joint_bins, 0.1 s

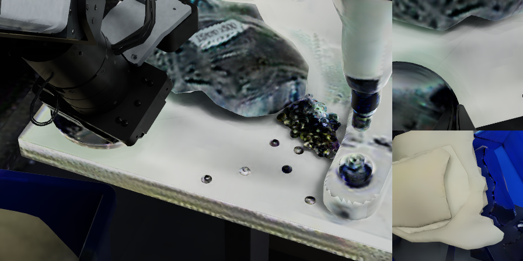R joints -12 77 99 -85 -6 -11, 274 -269 319, 47 0 -88, 1 -100 0, 98. L joints 33 109 66 -23 12 25, 373 436 39, 45 6 -89, 11 -99 -1, 4. Camera -97 -106 751, 50 49 -71, 68 -73 -3

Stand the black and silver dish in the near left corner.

128 128 128 128 128 128 255 128 130 128 131 128 128 0
